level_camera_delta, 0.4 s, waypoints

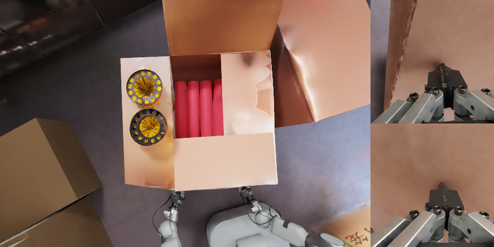R 352 1405 -241, -39 38 84, 79 -32 52, 0. L -11 1344 -263, 30 46 84, 91 -39 -11, 0. Camera 1794, 0 100 8, 100 0 0

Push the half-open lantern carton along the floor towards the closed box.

R481482516503500505500 L486479522505498501500
